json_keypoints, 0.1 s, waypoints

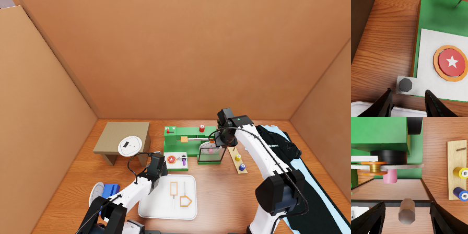R 391 -160 218, 26 2 -97, 4 -100 -1, 49. L 325 183 83, 65 0 -76, 14 -98 12, 36. Camera -41 52 863, 70 5 -71, 3 -100 -3
{"right": {"points": [360.2, -161.7, 333.6, 389.6, -125.2, 217.8, 392.3, -194.0, 217.3]}, "left": {"points": [247.2, 182.4, 174.6, 329.0, 155.0, 86.6, 321.0, 210.0, 79.9]}}

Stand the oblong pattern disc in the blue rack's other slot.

{"right": {"points": [328.3, -162.2, 355.0, 358.3, -125.7, 239.3, 361.0, -195.5, 239.1]}, "left": {"points": [232.6, 191.7, 193.5, 317.1, 166.2, 105.8, 311.8, 231.4, 106.2]}}
